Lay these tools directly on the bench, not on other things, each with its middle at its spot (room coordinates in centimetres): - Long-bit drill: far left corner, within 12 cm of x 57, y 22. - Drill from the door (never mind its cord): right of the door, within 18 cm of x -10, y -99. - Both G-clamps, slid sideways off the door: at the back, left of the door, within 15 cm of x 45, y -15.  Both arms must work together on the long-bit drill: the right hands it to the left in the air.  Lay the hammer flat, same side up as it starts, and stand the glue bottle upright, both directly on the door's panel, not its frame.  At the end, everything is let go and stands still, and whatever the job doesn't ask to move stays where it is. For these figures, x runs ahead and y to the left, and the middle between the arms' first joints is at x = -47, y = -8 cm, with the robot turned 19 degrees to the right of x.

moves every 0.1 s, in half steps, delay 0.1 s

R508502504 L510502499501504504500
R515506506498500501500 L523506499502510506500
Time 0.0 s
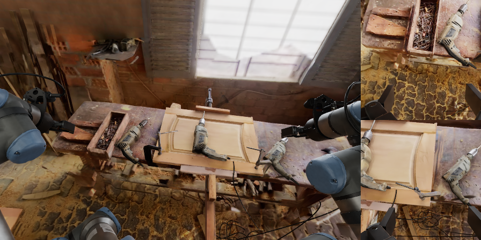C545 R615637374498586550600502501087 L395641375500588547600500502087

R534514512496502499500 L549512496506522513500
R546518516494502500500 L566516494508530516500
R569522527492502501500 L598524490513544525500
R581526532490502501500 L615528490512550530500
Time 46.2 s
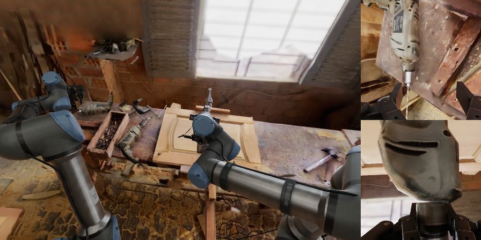C545 R539666426516563576402501520036 L348702481494591541525541412069

R634450507510476499490
R642462513506474498490
R642472513506474498490
R643486517504474499490
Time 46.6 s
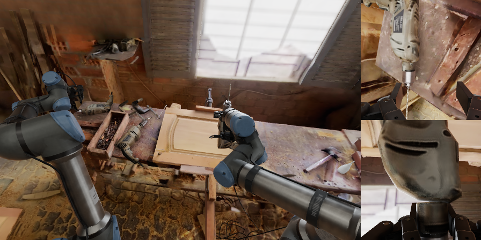C545 R566658428503558581400502502036 L348702481494591541525541412069

R646492518503474501490
R646496520503474501490
R646498520502474499490
R642494521502474499490
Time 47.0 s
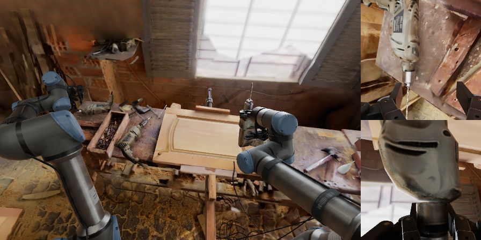C545 R592658431490558581401502486036 L348702481494591541525541412069

R642494521502476499490
R644494520503476501490
R646496520503474501490
R644500520502474499490
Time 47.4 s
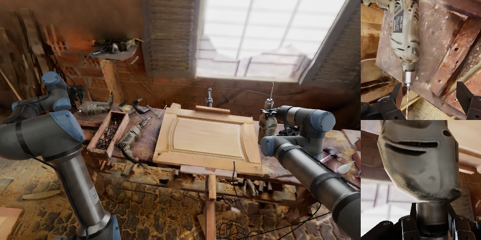C545 R618658435477558578404502471036 L348702481494591541525541412069

R644504518500474500490
R639518518499476498490
R639524516497476497490
R634540515496476495490
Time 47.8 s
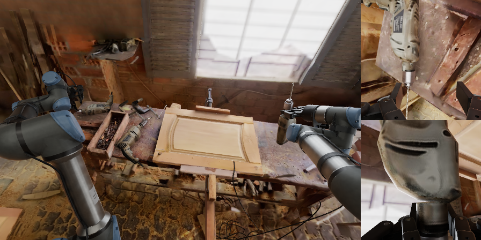C545 R644661438465559573410501456036 L348702481494591541525541412069

R634546513494476494490
R631556512494476496490
R631554512494476494490
R625556514494478494490
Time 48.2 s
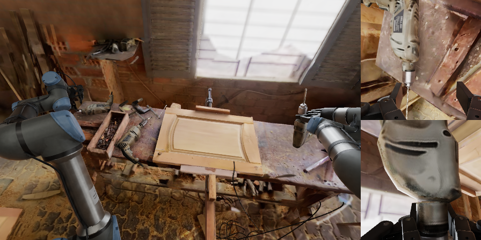C545 R668671440457563564418502443036 L348702481494591541525541412069

R617556515493480492490
R579564521490484491490
R549572526487488487490
R499576540481494481490
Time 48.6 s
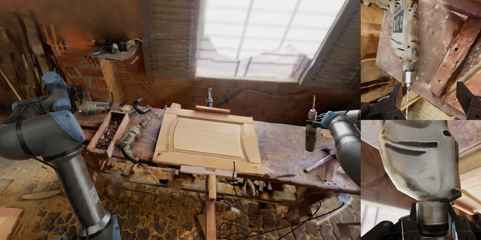C545 R686683443453569555425501434036 L348702481494591541525541412069

R471576550477498476490
R443570562471500472490
R442568566468500469490
R443566568465500465490
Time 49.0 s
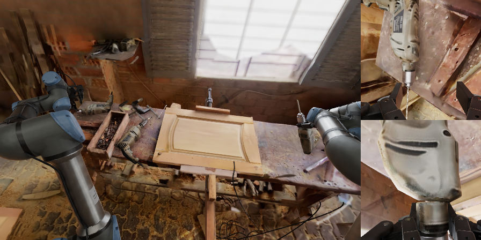C545 R681698451463583541426501432036 L348702481494591541525541412069

R444572566462500464490
R447576562462500462490
R449580560460498463490
R458586550459500461490
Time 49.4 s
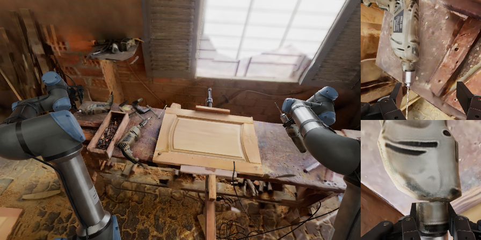C545 R673711461481596522427501432036 L348702481494591541525541412069

R464592544459500461490
R476596529459500461490
R482594523460500463490
R490580514466500467490
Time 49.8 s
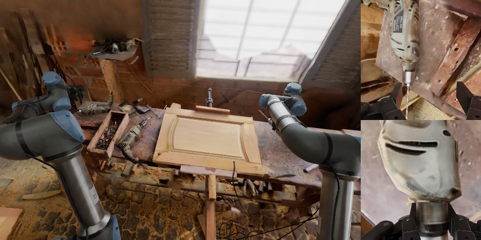C545 R666728469504600496427500432036 L348702481494591541525541412069

R495566510471500472490
R499540504480498479490
R499528503487500486490
R499508503496500493490
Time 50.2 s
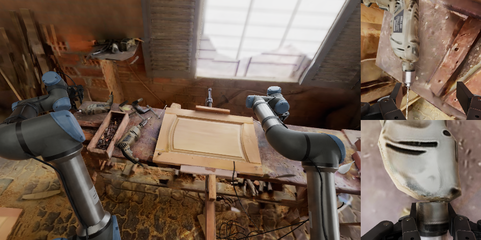C545 R665741470522595476427500431036 L348702481494591541525541412069

R499502503
R501494502
R501494502
R501492504
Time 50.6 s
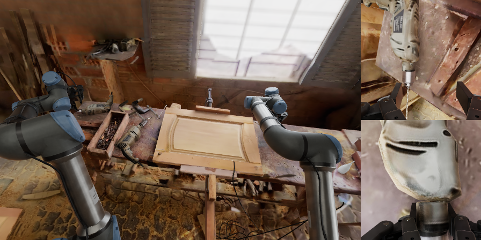C545 R665743470524593474427500432036 L348702481494591541525541412069

R501492504
R501492504
R501494502
R501494502
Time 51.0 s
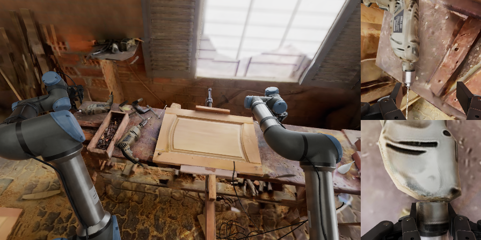C545 R665743470524594474427500432036 L348702481494591541525541412069

R501494502500500500526
R501494502500500500526
R501494502500500500526
R500500500500500500521
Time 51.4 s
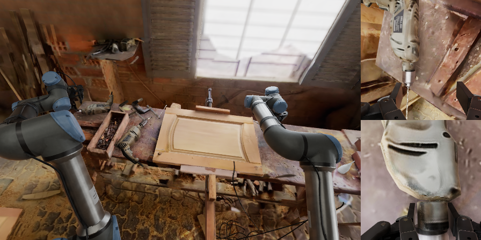C545 R665742471525593474427500432041 L348702481494591541525541412069

R500488500500498500507
R500476500
R499442498500494500500
R499416498503494501500
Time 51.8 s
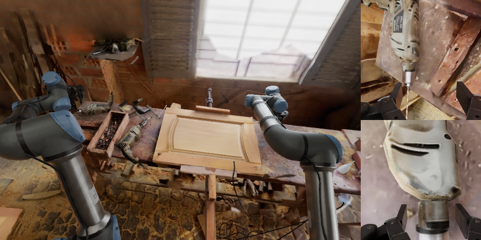C545 R665740470525593474428500431062 L348702481494591541525541412069

R523406481504478505500
R547412465507466508500
R584436435506448513500
R599452424509442514500
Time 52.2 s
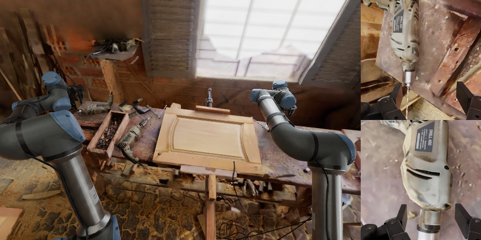C545 R670725466525595480439500421062 L348702481494591541525541412069

R611474411508436516500
R613480411506434519500
R615490410505434520500
R615494410502434518500
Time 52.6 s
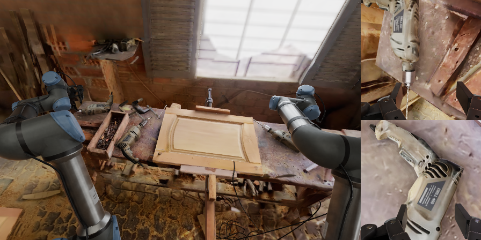C545 R690720451520598494475499403062 L348702481494591541525541412069

R614502408502436518500
R612508409501438516500
R611520411500442517500
R608528414497446516500
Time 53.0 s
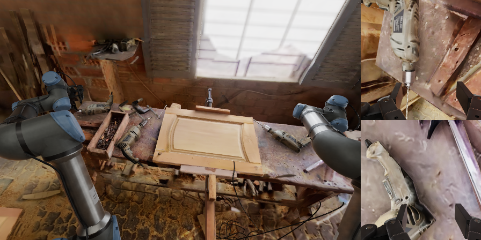C545 R710721435510599501515499401062 L348702481494591541525541412069

R595532425496454514500
R581534434498462511500
R555524456498474507500
R538518468498482505500
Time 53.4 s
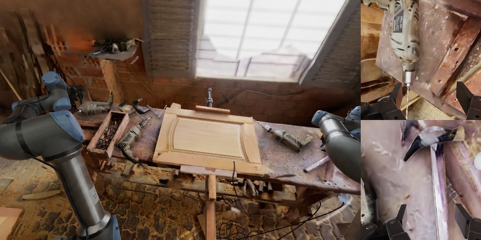C545 R727726422502600501541500409062 L348702481494591541525541412069

R514508487499492503500
R506506494
hold
hold
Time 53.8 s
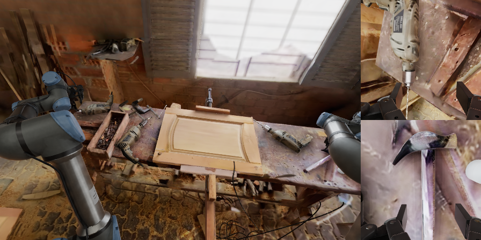C545 R730727419500600500547500412062 L348702481494591541525541412069

R500518500
R502532499
R501548497
R501550497
R499552498
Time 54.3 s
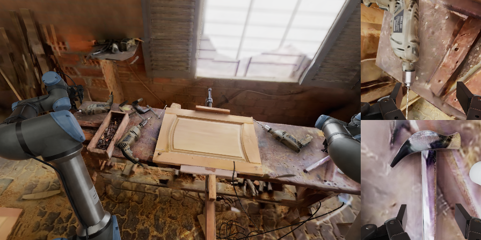C545 R731732419500600500546500411062 L348702481494591541525541412069

R500548500
R499546498
R499542498
R499530498
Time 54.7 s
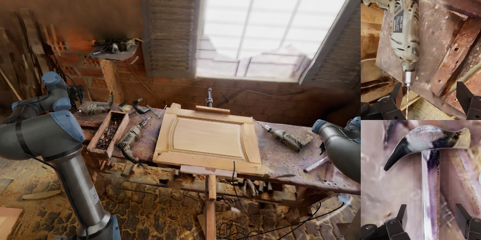C545 R731741420500600500546500411062 L348702481494591541525541412069

R499520498
R499508498500500500460
R499502498500500500460
R499500498500500500460
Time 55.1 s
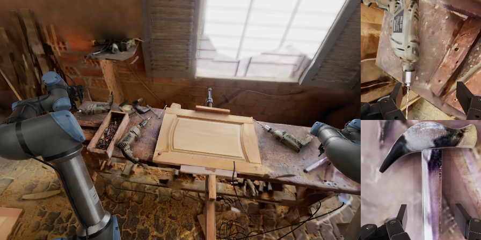C545 R731744419500600500546500411053 L348702481494591541525541412069

R499500498500500500460
R499500498500500500471
R499500498500500500476
R499500498500500500476
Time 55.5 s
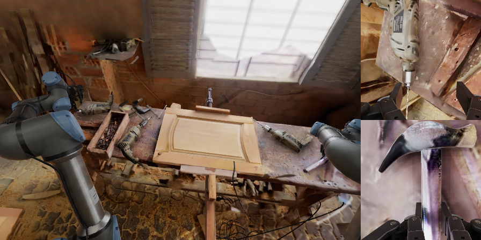C545 R731744419500600500546500411024 L348702481494591541525541412069

R499486498500500500476
R499472498
R494440500
R492414503
R459400510500504500490
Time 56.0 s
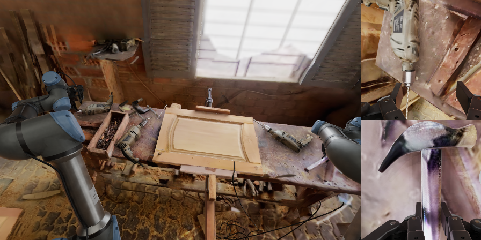C545 R730738419500600500546500411024 L348702481494591541525541412069

R427402516500506500490
R391412522500510500490
R378422521500510500490
R369428524500512500490
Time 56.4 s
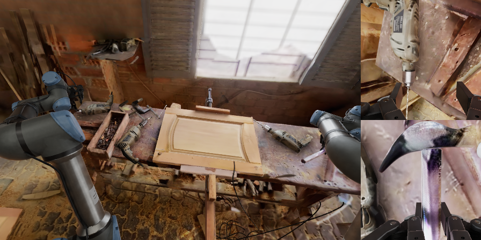C545 R720724421500600500543500410024 L348702481494591541525541412069

R369428524500512500490
R365434525502512499490
R364444523502512499490
R360460523500512500490
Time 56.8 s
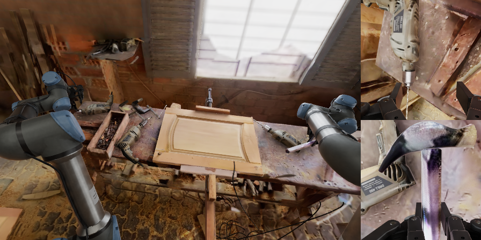C545 R696712426500600500536500407024 L348702481494591541525541412069

R359468525500514500490
R354480525500516500490
R352486525502516499490
R352490525500516500490
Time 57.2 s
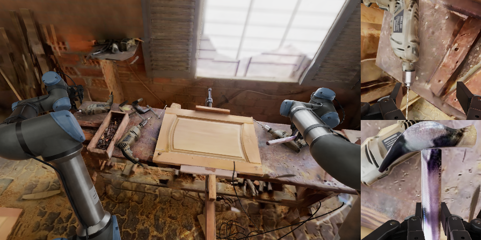C545 R668706431500600500527500404024 L348702481494591541525541412069

R352490525500514500490
R353490527500516500490
R350490526502516499490
R353490527502516499490
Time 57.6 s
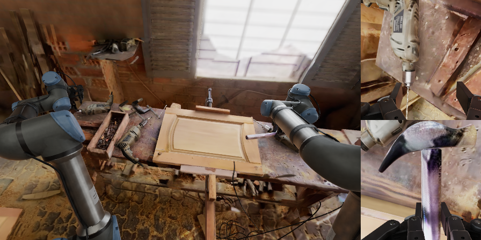C545 R645705435500600500518500402024 L348702481494591541525541412069

R352490525500514500490
R354490525500514500490
R351488528500516500490
R352492525500516500490
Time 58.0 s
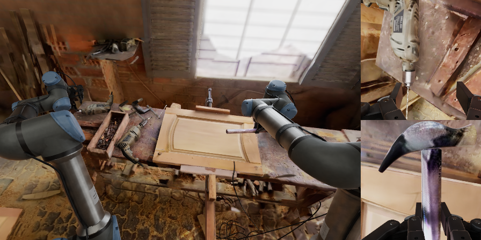C545 R615703440500600500507500400024 L348702481494591541525541412069

R353492527500516500490
R352500525500514500490
R353506527500512500490
R357522526500508500490
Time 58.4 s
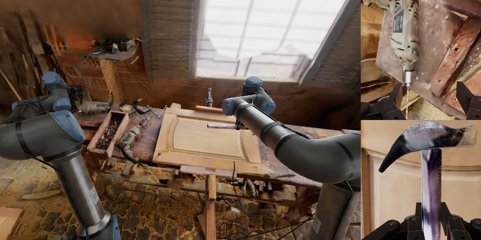C545 R589703445500600500498500400024 L348702481494591541525541412069

R359530525
R371544523500504500490
R381550522
R425560515
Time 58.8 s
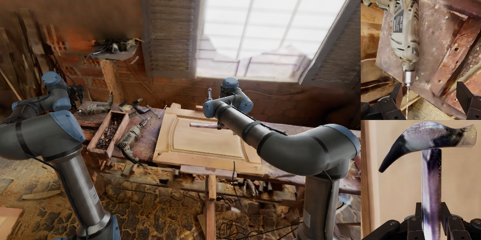C545 R564709449500600500494500400024 L348702481494591541525541412069

R458564508
R492552501
R496538499
R497516499
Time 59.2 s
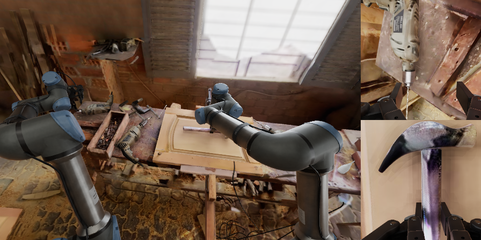C545 R557719451500600500494500400024 L348702481494591541525541412069

R497508499
hold
hold
R499502498500500500524
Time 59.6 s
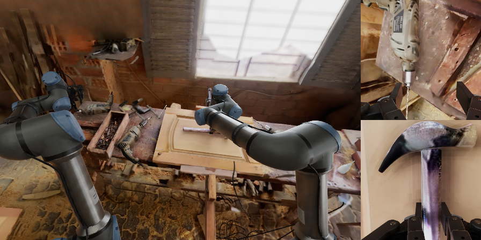C545 R557720451500600500493500400024 L348702481494591541525541412069

R499500498500500500524
R499488498500500500524
R499476498499500498518
R503444497
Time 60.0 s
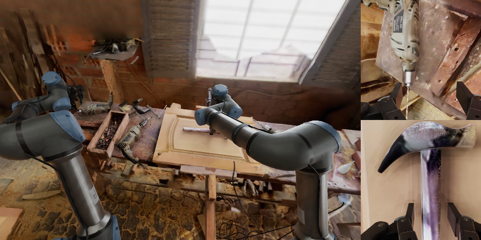C545 R557720451500600500493500400046 L348702481494591541525541412069

R508420497501500496500
R544422487500500494500
R578440482501500491500
R619470470501500489509
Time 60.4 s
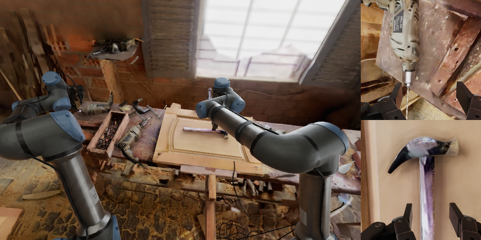C545 R561708450503600499493500400048 L348702481494591541525541412069

R633486467501502489509
R646496463498502488514
R645496465498502488506
R646496463498500488510
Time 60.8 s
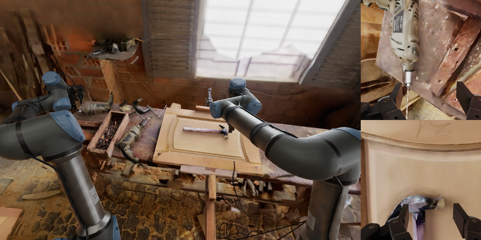C545 R585705444510599499492500400059 L348702481494591541525541412069

R646498463498500488506
R646498463501500489508
R646498463500502487500
R646500463500502487500
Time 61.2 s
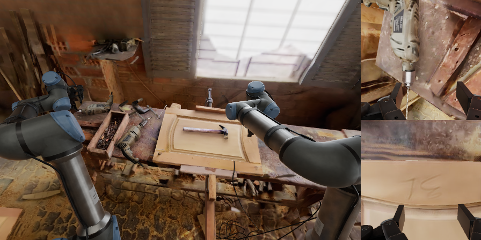C545 R611705438518598498492500400069 L348702481494591541525541412069

R646502463498502488500
R646504463499500490500
R644504463499500490500
R646504463500500487500
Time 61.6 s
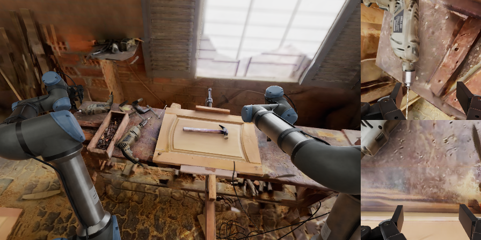C545 R637706431524597497491499400070 L348702481494591541525541412069

R644506463500502487500
R646504463500502487500
R646504463499502490500
R646508463499500490500
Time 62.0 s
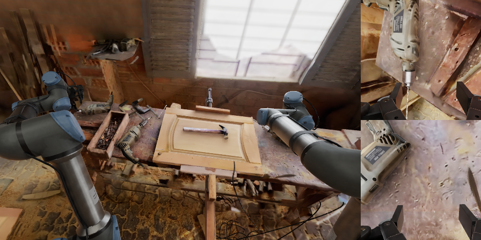C545 R660707426531595497490500400070 L348702481494591541525541412069

R644512463499500490500
R642518464498500488500
R641522462498502488500
R641528462499502490500
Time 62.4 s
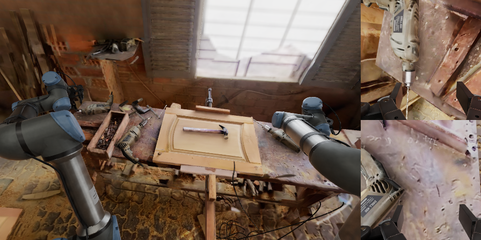C545 R689709419538592496490500401070 L348702481494591541525541412069

R642530464499502490500
R641534467499500492500
R641534467499500490500
R640536465499500492500
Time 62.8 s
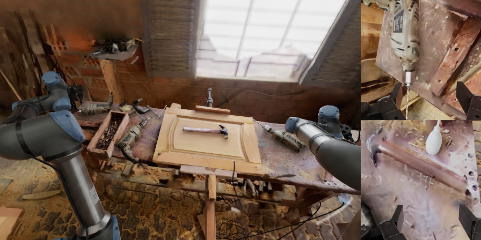C545 R711714413543590495489500401070 L348702481494591541525541412069

R638534465499502490500
R621530469499502492500
R604526475499500492500
R570518482
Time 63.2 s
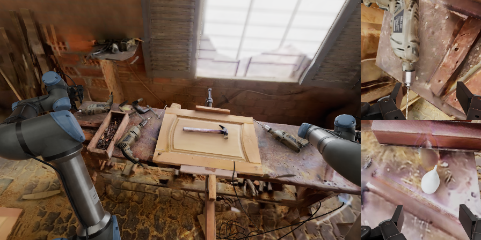C545 R738720406548587494488500401070 L348702481494591541525541412069

R550512487
R521504495
R510502499
hold
